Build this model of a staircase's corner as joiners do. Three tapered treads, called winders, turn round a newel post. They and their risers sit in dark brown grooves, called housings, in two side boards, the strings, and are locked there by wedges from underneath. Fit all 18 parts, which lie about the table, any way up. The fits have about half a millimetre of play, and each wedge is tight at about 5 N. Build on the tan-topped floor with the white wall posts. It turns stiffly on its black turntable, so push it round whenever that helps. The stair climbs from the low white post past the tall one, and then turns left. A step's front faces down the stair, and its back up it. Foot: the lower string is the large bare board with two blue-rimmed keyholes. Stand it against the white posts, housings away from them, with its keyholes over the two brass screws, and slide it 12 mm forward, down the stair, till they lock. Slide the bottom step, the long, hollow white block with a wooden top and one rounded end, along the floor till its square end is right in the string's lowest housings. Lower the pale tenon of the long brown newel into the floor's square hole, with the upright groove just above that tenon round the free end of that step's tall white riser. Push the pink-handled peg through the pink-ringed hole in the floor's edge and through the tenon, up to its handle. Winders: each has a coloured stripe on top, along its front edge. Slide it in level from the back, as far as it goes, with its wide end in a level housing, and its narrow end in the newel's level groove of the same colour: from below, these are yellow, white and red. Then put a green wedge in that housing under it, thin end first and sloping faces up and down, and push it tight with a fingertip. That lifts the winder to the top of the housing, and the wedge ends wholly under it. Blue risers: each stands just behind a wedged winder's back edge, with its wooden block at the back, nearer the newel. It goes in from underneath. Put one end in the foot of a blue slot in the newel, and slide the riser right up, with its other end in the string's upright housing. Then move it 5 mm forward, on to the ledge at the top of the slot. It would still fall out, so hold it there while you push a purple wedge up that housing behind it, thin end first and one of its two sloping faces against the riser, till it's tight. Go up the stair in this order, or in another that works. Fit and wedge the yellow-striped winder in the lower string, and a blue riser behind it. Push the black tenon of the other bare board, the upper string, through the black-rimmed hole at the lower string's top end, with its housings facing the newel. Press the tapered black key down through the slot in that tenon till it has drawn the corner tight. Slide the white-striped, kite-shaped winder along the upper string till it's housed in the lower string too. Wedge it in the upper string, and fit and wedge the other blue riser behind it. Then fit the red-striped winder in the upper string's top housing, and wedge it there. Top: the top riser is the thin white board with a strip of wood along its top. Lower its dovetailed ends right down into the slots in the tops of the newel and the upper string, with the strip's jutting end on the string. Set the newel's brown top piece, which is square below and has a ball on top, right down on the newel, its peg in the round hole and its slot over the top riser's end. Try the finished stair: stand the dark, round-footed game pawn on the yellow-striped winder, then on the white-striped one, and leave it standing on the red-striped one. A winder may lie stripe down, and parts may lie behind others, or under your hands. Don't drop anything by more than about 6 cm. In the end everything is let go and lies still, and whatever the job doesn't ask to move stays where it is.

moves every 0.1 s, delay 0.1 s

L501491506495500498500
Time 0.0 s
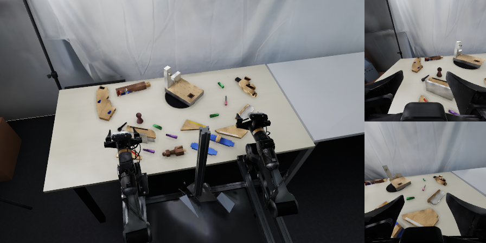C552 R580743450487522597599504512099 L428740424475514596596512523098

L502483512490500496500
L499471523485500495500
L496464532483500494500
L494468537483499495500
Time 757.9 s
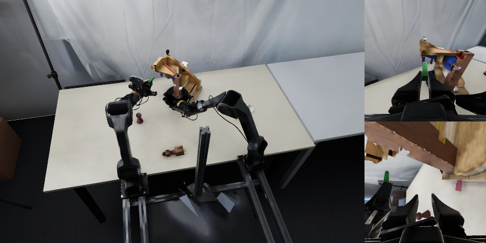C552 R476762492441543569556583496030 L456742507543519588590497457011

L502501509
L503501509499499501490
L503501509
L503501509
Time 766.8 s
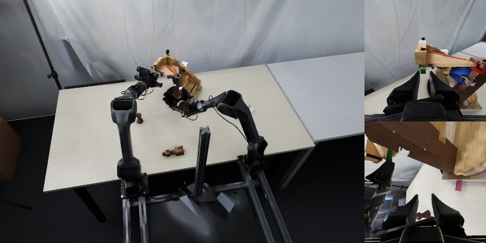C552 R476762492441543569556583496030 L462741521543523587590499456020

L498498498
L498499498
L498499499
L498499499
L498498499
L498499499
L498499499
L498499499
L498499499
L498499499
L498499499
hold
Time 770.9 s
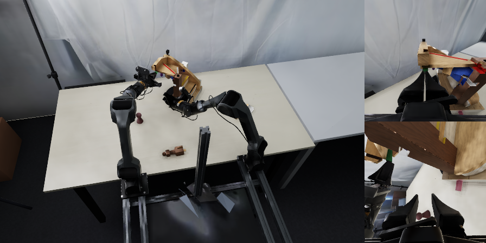C552 R476762492441543569556583496030 L462740522544522587589500455000

L506499510
L507498508500500499500
L506498505
L505497504
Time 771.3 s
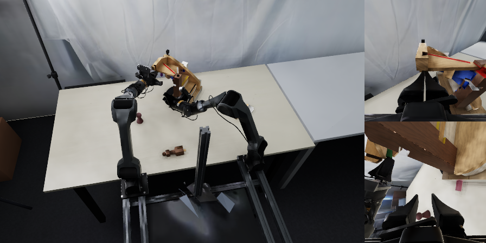C552 R476762492441543569556583496030 L463740524545522587589500454000

L502499502
L500500501499499500500
L496501495
L494502490
L492502487
L492499489
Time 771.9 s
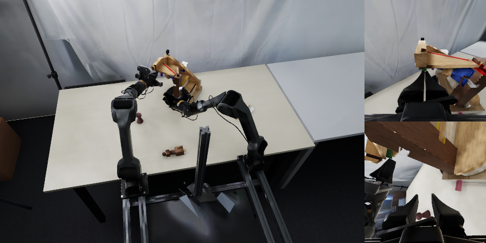C552 R476762492441543569556583496030 L462742522545524586589500454000

L492497491500499500525
L494496492500498499525
L495496492500499499516
L495497491
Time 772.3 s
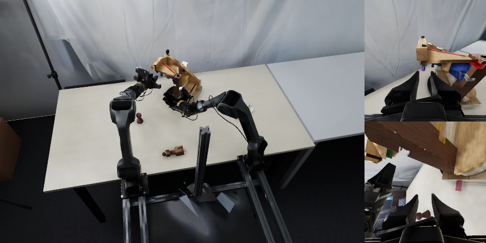C552 R476762492441543569556583496030 L461742519545524586589500454025

L494496492
L495497493
L497496496
L498497498
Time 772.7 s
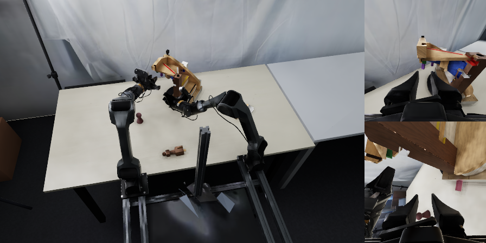C552 R476762492441543569556583496030 L460742517545524586589499454025

L498496499
L498497499
L498497499
L498497499
L498496500
L498496500
L498497500
L498498500
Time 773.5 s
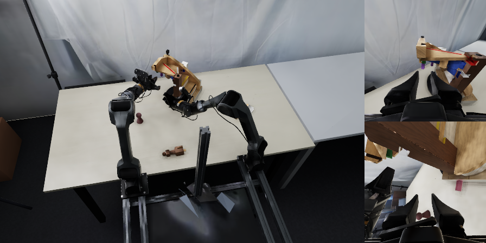C552 R476762492441543569556583496030 L460741517545524586589500454025

L498498500
L498497500
L498497500
L498498500
L498498500
L498498500
L498498500
L498498500
L499498500
L499498500
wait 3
L501499503
L502499505
L503499507
L503498510
L504501512
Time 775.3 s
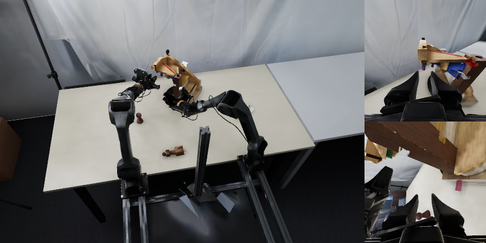C552 R476762492441543569556583496030 L459739518545522587589500454025

L505504512
L504505511
L503505509
L504505509
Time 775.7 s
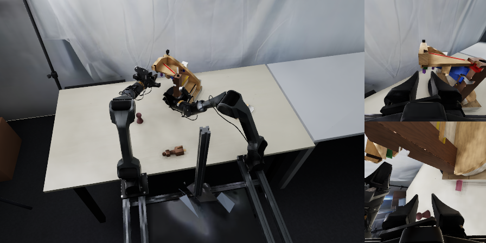C552 R476762492441543569556583496030 L460739520544521587589499455025

L505505510
L506505511
L505506509
L506505508499500501500
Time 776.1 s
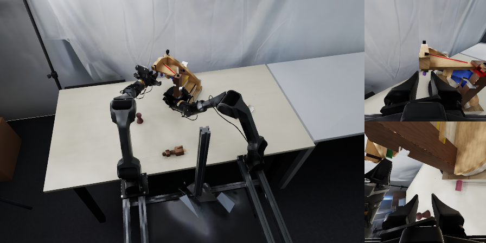C552 R476762492441543569556583496030 L461739523544521587589499455025

L507504508
L508503508
L500500500500500500500
L500500500
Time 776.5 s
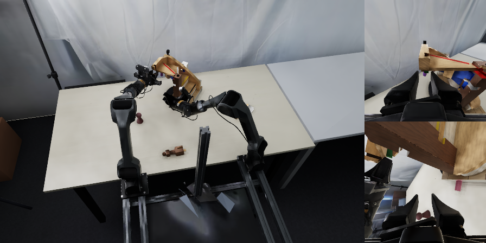C552 R476762492441543569556583496030 L461739523544521587589499455025

hold
hold
L502504499499501500475
L502507498499501501475
L501507499499500501490
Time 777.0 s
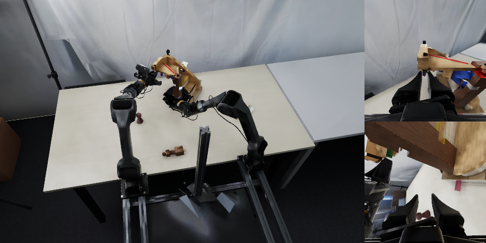C552 R476762492441543569556583496030 L462739523545521587589499454000

L501508500498501501500
L502509501
L503508503
L504507505
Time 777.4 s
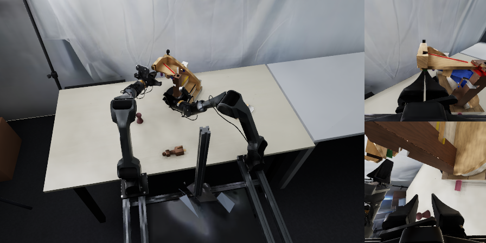C552 R476762492441543569556583496030 L462740523545522587589499454000

L503505505
L503503504
L503503503
L503504502
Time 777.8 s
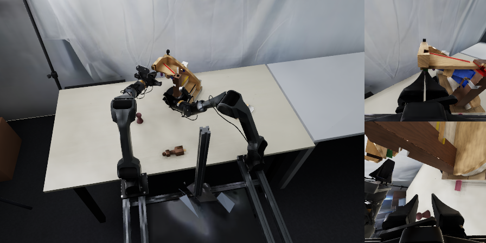C552 R476762492441543569556583496030 L462740524545522587589499454000

L503504502
L503504502
L503504502
L503504502
L503503502
L501502501
hold
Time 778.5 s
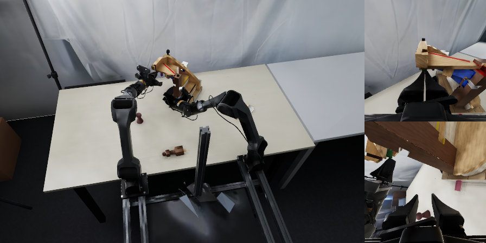C552 R476762492441543569556583496030 L463741524546523586588499453000

hold
hold
hold
hold
hold
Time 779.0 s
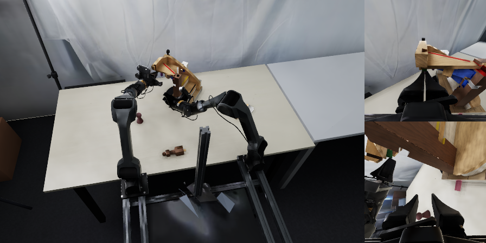C552 R476762492441543569556583496030 L463741524545523586589499454000

hold
L500500502
L501500503
L501501503
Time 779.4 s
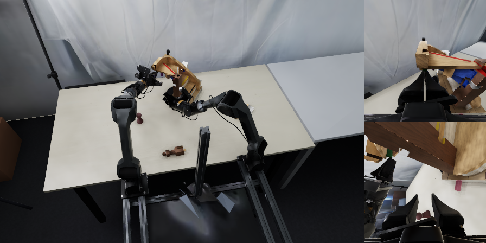C552 R476762492441543569556583496030 L462741525545523586589499454000

L501501503
L502500503
L502500502
L502500503
